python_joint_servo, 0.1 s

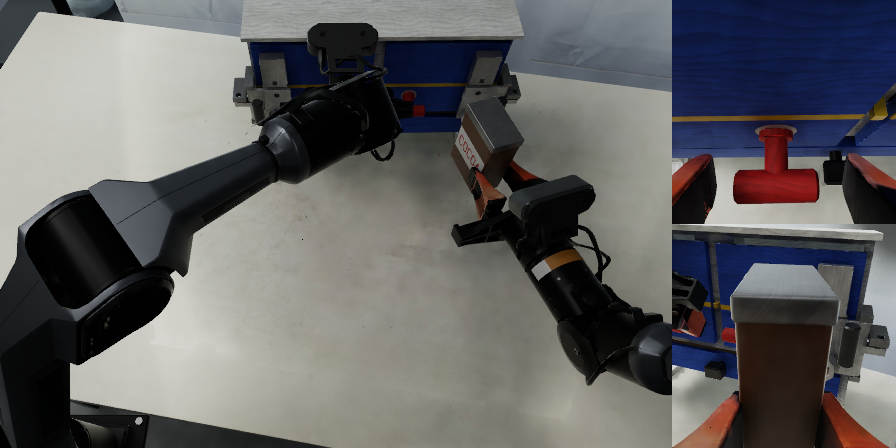R joints 10 94 -24 -13 -57 6, 377 -147 193, 89 45 -12, 45 -89 -1, 38. L joints -46 119 -103 39 60 -67, 470 48 172, 66 11 -74, 16 -99 0, 66. Camera 6 -3 704, 47 6 -88, 14 -99 1
right.servo_j([0.173, 1.645, -0.423, -0.234, -0.995, 0.105])
right.gripper.move(0.038)
left.servo_j([-0.803, 2.079, -1.801, 0.684, 1.050, -1.177])
left.gripper.move(0.066)

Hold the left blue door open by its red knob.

right.gripper.move(0.024)
left.servo_j([-0.803, 2.076, -1.794, 0.677, 1.051, -1.173])
left.gripper.move(0.058)
